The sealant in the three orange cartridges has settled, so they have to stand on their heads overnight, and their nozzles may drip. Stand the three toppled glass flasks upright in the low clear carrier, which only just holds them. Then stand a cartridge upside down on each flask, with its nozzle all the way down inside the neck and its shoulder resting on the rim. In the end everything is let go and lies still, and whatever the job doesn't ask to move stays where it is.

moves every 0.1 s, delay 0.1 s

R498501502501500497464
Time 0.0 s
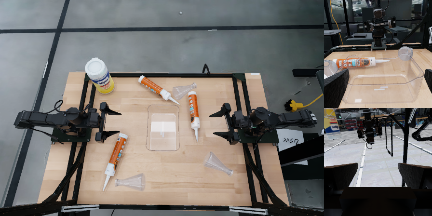C567 R553706314400495492508490401080 L449711318600502499498503400080

R497502505503500495464
R494504509505499491477
R492505510506499489495
R490506516507498486500
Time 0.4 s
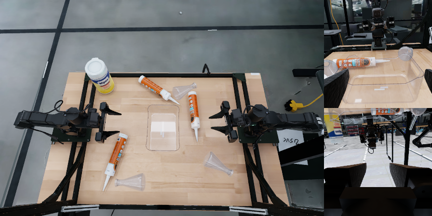C567 R551707317400505492507494400045 L449711318600502499499503400080

R489508522508498483500
R489509528508496483500
R489510530508495483500
R490511533506495485500
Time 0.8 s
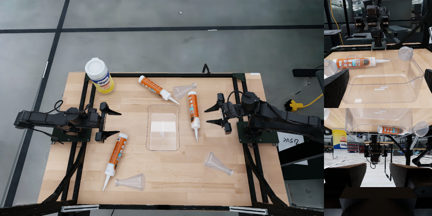C567 R547711327404528491510502401045 L449711318600502499499503400080

R492512532505495487500
R493512531504496488500
R495513530503495489500
R495513533503495490500
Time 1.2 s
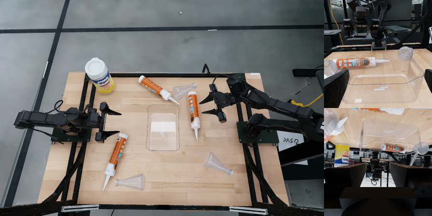C567 R544716340413548487517504402045 L449711318600502499499503400080

R496514534503495491500
R497509521502496494500
R499510521501496495500
R498513527501496493500
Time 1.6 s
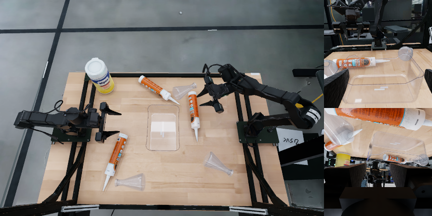C567 R543721351420557483524505403045 L449711318600502499499503400080

R499514535502495492500
R499509522501496495500
R500510522501496496500
R500514527501495495500
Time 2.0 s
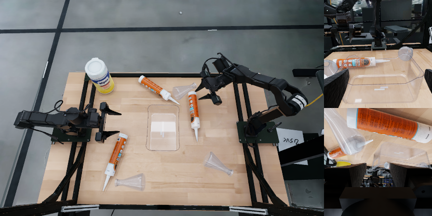C567 R543726361426564479530504405045 L449711318600502499499503400080

R500516534502495493500
R500511521501496495500
R501511520501496496500
R501515526501495495500
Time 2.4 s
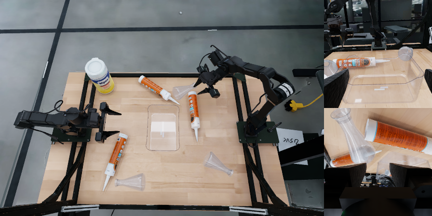C567 R543731372432570476536503407045 L449711318600502499499503400080

R502517531502494494500
R502512521501496496500
R501510516500497497500
R500511515500497497500
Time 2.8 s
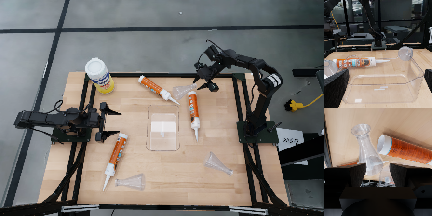C567 R544737381439574472543502410045 L449711318600502499499503400080

R500512515500496497500
R501510512500497498500
R501507510501498498500
R500506507501498498500
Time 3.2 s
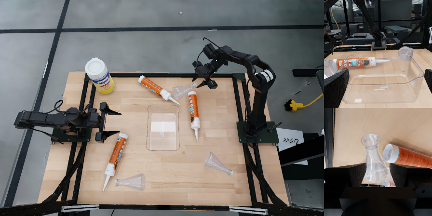C567 R544741387443576470547500412045 L449711318600502499499503400080

R500505505
R500505504500498499500
R500504504
R500504503
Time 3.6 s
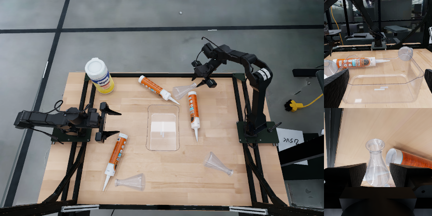C567 R544743389444577469549500413045 L449711318600502499499503400080

R500504503500499499500
R501504503
R500502502
hold
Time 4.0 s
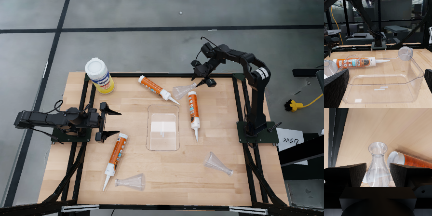C567 R544745390446578469549500413045 L449711318600502499499503400080

hold
hold
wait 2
R494508497500499500500 L501502498500500503484
R489516494 L501503495499501505484
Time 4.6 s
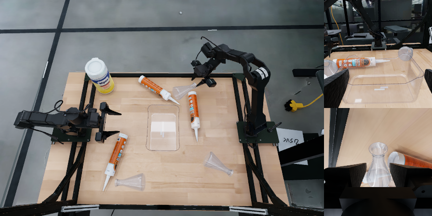C567 R544745390446578468550499413045 L450711318600503498498503400077

R490520494 L502505491499502508490
R493519496 L503507489498502511500
R495515497500500501500 L504510483498502515500
R497510498 L504511480498502517500
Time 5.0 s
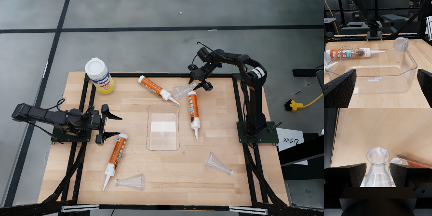C567 R540752388446578468551500414045 L450714314599516496496501400064

R498505499499500500460 L504511477498502517500
R500502499499500500460 L503511476498501517500
R500501500500500500469 L502512473499501517500
R500500500500500500469 L502513471499501518500
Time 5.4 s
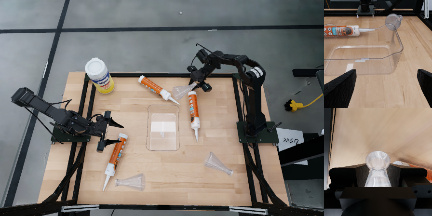C567 R539754388446578468551500414032 L451718305592539493494497400064

R500500500500500500469 L501515468500501518500
L500515467500500517500
L499510479500500511500
L499510478500499510500
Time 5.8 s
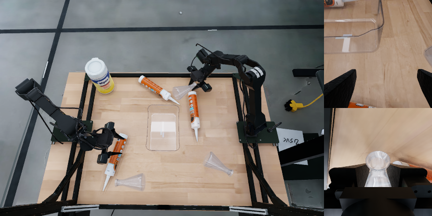C567 R539754388446578468551500414032 L451725293579561493494496400064

L498514471501499512500
L498511476501500510500
R500492500 L497510478501499510500
R500483500 L496512473501499511500
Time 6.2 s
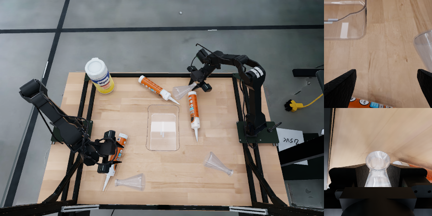C567 R539754388446578468551500414032 L450730283570571494495497400064

R500474503504498499490 L495514470500499511500
R500468505508496497490 L496513474501499510500
R497465506514493496490 L496511476501499509500
R494464504516491496490 L495510478501499508500
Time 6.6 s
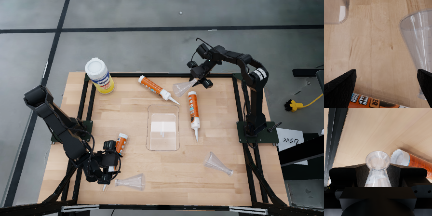C567 R539744389449581472554504416032 L448735273559581497497498400064

R491466500517490495490 L495509480501499507500
R489468497517490495490 L496509482501499507500
R488470493517490495490 L497508484500499506500
R486470491518491495490 L497508486500499505500
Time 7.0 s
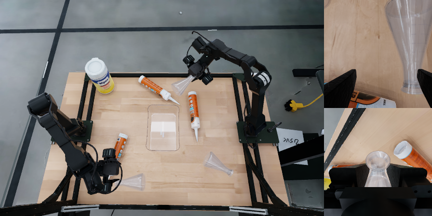C567 R535731389458590485566518427032 L447738265551586499499499400064

R485472488517491495490 L497506487501499504500
R485473486517490495490 L497506488501499504500
R484474484517490495490 L497506489501499504500
R484475483517491495490 L497506491500499504500
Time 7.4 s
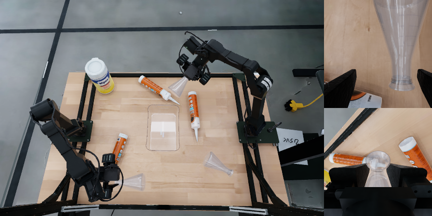C567 R529720385466594501577528443032 L445741260546589501501500400064

R484476482517491496490 L497505492500500503500
R484477483517491496490 L498504492500500503500
R484478482517491495490 L498504492
R484479481517490495490 L498504493501499502500
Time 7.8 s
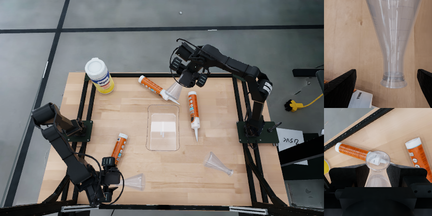C567 R522710378472594519586534461032 L444743257542591501501501400064

R484481480517490496490 L498504495
R485483480517491496490 L499502495500500502500
R484485477517491495490 L500501497
R484486477518491495490
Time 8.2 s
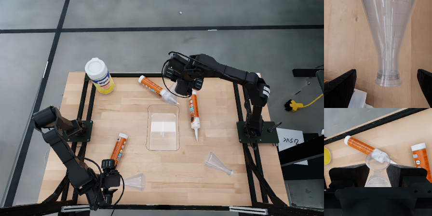C567 R515703369474589537592534482032 L444744255540592502502501400064

R484489476517490495490
R484490475517491495490
R484491475517491495490
R484493474517491495490
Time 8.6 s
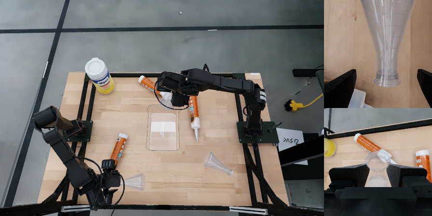C567 R509699360474580553596529503032 L444744255540592502502501400064

R483496475517491494490
R483498475518492494490
R483500475517492495490
R485502478515493495490
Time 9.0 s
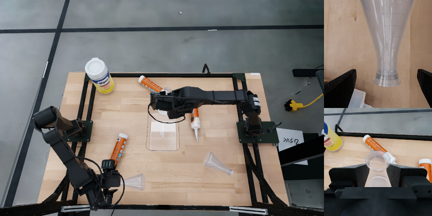C567 R502698349472568568596518522032 L444744255540592502502501400064

R489502485511495497490
R491502488509497497490
R493503490508497497490
R493504490507497497490
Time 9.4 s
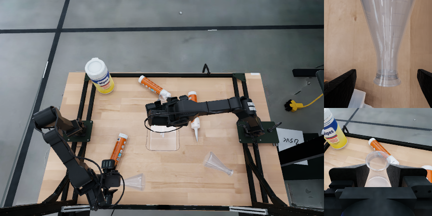C567 R497699343471559575595509530032 L444744255540592502502501400064

R494502492506497498490
R496501495504499499490
R498501496503499499490
R498501496503499499490
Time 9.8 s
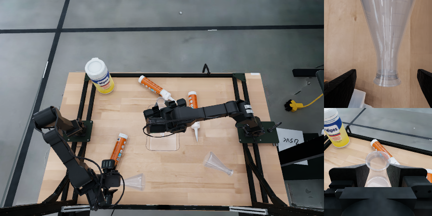C567 R495701340470554578594503534032 L444744255540592502502501400064

R497501496503499500490
R497501496503499500490
R498501496503499499490
R498502496503499499490
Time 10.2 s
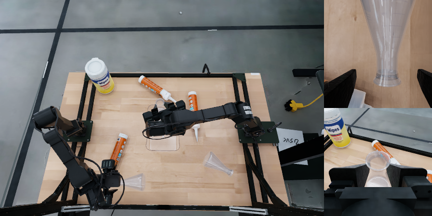C567 R494701338469552580593501536032 L444744255540592502502501400064

R498501497
hold
hold
hold
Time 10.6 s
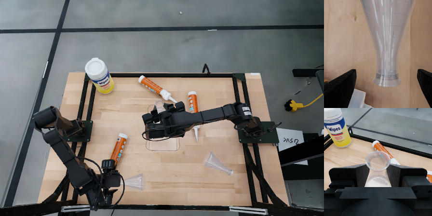C567 R493702338469550580593500536032 L444744255540592502502501400064

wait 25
R498511501 L503511499
R497521501 L506521497
R496532503 L506524497
R495534503 L505520499
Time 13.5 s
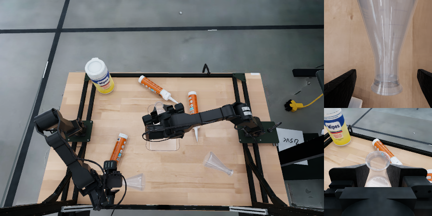C567 R493707338469550581593500536032 L445749254540592502502501400064

R496527503 L503514500
R496522503 L502510500
R497520503 L501507500
R497519502 L501506500
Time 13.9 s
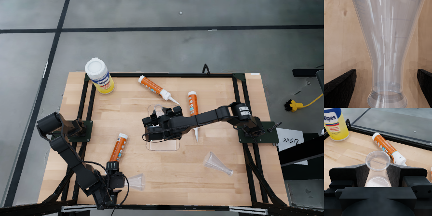C567 R491718339468550581593500536032 L447754254540592502502501400064

R498513501 L501504500
R499510501 L500502500500500499460
R499509501 L500501500500500499460
R499509501 L500501500500500500460
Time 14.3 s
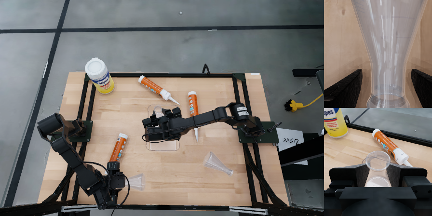C567 R491723340469550581593500536032 L447756254540592502502501400042

R499507501 L500500500500500500468
R500506501 L500500500500500500468
R500504500 L500500500500500500468
R500504500
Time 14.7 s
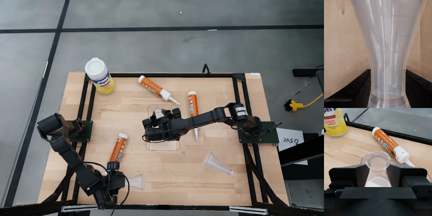C567 R491726340469550581593500536032 L447756254540592502502501400032

R500504500
R500505500
R500504500
hold
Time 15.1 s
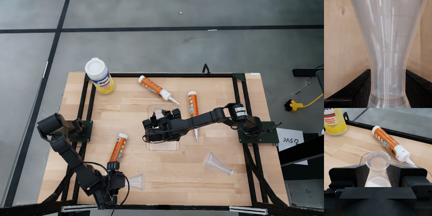C567 R491727340469550581593500536032 L447756254540592502502501400032

hold
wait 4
R500500500499500499525 L500492500
R500500500499500499525 L500484500
R500500501500500500522 L501478500496497500490
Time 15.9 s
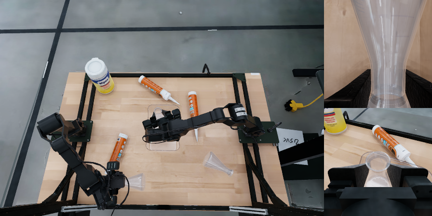C567 R491727340469551580593499536043 L447754254540592502502502400032

R500500500500500500505 L501476500492494500490
R501493496 L504476502488490500490
R503486492 L506476502485488500490
R506478487500501501500 L509478504484487501490
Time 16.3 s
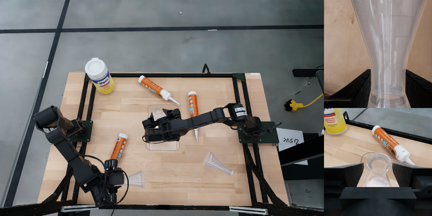C567 R491726339469551580593499536056 L448745255540592495512490401032

R507472485499502502500 L510479504484487501490
R510478484494506508500 L511478505485488501490
R514488484490509511500 L510479505485488501490
R517497483489511513508 L510479505484488500490
